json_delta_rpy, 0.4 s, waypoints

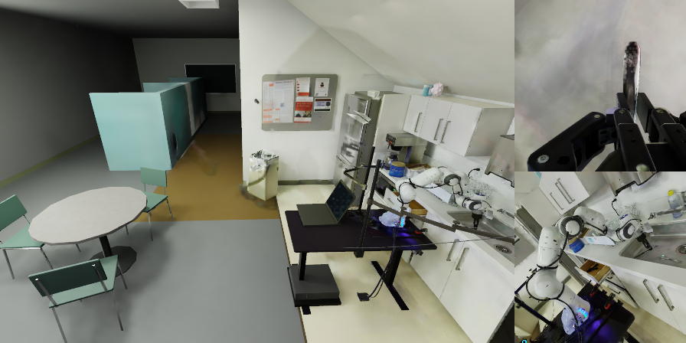R 697 -91 646, 16 -12 -98, -70 -71 -2, 16. Camera -1380 -1827 2036, 4 91 -41, 100 -4 0

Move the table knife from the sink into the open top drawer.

{"arm": {"position": {"x": -70.8, "y": -16.9, "z": 130.0}, "rotation": {"roll": 3.1, "pitch": 2.1, "yaw": -6.2}, "grip": 0.00}}
